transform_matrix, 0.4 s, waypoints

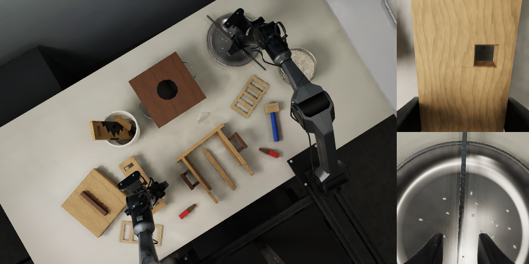R 567 -303 71, 40 10 -91, 26 -97 1, 26. L 250 236 44, 0 0 -100, 9 -100 0, 60. Camera 247 52 1331, 8 -5 -100, -52 -86 0
right matrix: 0.878 0.260 0.403 0.567 0.243 -0.965 0.095 -0.303 0.414 0.014 -0.910 0.071; gripper: 0.026
left matrix: 0.996 0.092 -0.001 0.250 0.092 -0.996 -0.004 0.236 -0.002 0.004 -1.000 0.044; gripper: 0.060

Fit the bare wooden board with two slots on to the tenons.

right matrix: 0.880 0.254 0.402 0.566 0.242 -0.967 0.082 -0.303 0.409 0.025 -0.912 0.072
left matrix: 0.976 -0.189 0.105 0.230 -0.202 -0.972 0.123 0.210 0.079 -0.141 -0.987 0.079; gripper: 0.049
